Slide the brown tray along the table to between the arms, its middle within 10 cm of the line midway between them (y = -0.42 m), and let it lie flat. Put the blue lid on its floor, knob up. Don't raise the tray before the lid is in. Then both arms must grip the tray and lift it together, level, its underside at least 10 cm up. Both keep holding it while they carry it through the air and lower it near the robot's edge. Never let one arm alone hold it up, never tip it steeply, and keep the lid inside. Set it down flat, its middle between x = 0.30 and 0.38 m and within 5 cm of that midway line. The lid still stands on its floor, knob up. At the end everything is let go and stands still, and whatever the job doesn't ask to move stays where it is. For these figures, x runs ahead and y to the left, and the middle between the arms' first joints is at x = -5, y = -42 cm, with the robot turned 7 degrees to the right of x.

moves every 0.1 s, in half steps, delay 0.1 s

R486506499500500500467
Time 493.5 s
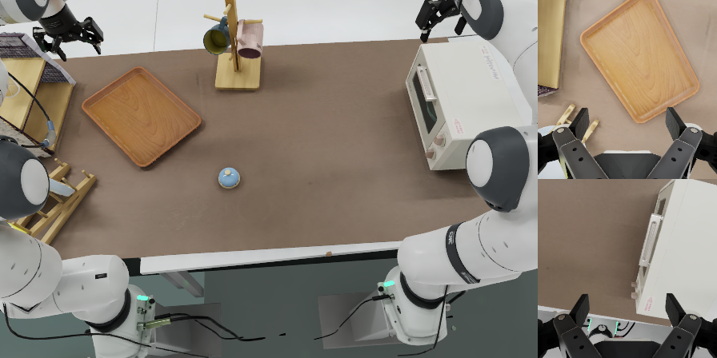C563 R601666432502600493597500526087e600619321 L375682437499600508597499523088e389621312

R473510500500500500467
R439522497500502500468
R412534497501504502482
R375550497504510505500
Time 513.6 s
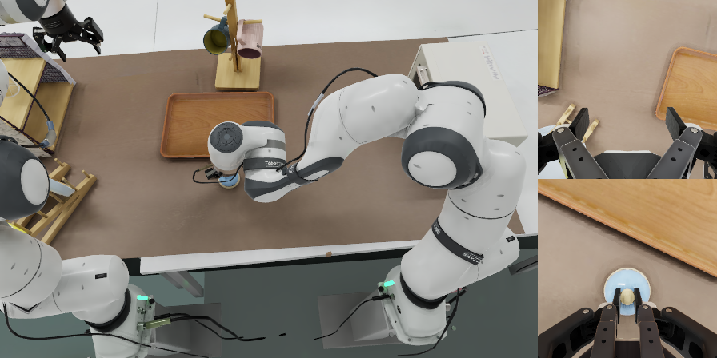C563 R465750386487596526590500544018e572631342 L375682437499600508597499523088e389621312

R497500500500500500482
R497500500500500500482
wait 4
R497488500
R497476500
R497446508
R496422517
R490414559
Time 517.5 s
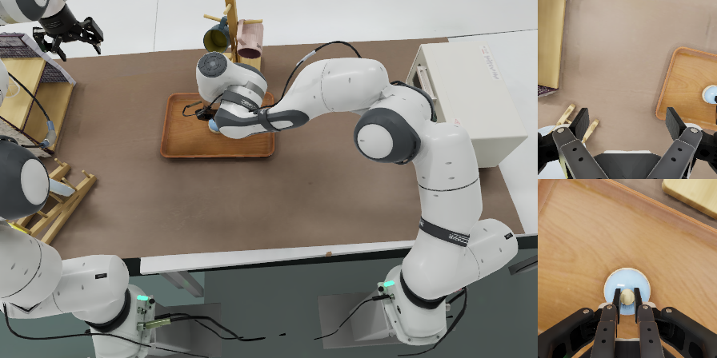C563 R453749437487596526590500544018e562655364 L375682437499600508597499523088e389621312

R506496498
R505498496
R505498496
R503498497
R503498497
R503498497
R503498497
R503498497
R503498497
R503498497
R503498497
R503498497
R502498496
R502498496
R502498496
R502500496
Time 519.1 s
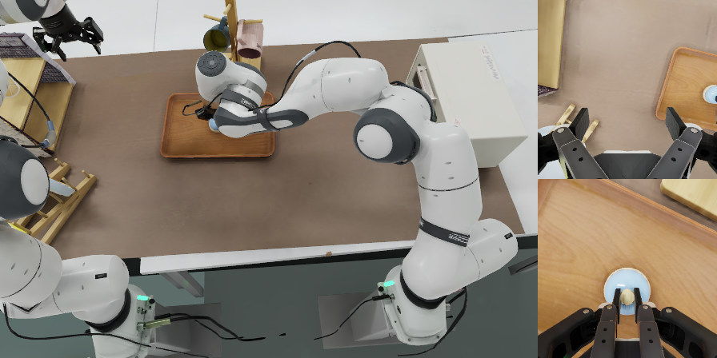C563 R454749437488596526590500544018e562655364 L375682437499600508597499523088e389621312

R502500496
R502500496
hold
hold
hold
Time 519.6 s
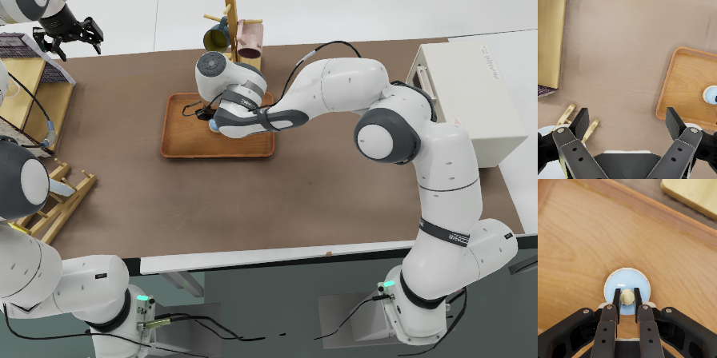C563 R454749436488596526590499544018e562655364 L375682437499600508597499523088e389621312

hold
hold
R501502502498502501540
R501502502498502501540
R501502502498502501540
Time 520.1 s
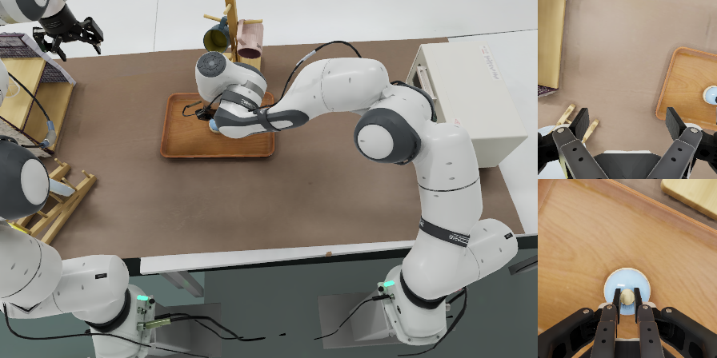C563 R454749436488596526590499544026e562654364 L375682437499600508597499523088e389621312

R500502500498502501534
R500502500498502501522
R500502500498502501510
hold
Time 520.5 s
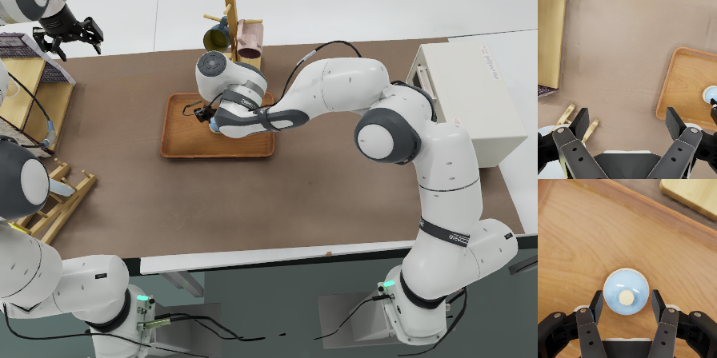C563 R454749437488596526590499544060e562654364 L375682437499600508597499523088e389621312

hold
hold
R497502497
R497502497
R497502497
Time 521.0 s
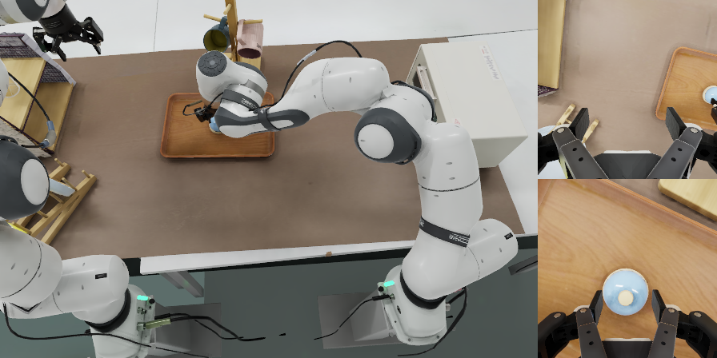C563 R454749437488596526590499543060e562654364 L375682437499600508597499523088e389621312

hold
L508512501500502500472
L517526498497504500472
R498488501 L538558498497508500474
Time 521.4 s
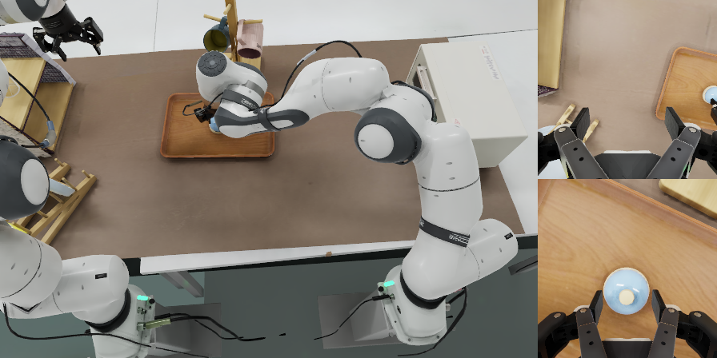C563 R454749436488596526590500543060e562654364 L375682437499600508597499523079e389621312

R498474501 L557586498497512500489
R523454502497504500500 L578622498496514501500
R545436503495510497500 L591646495494514500500
R596444504488520495500 L597660492494514500500
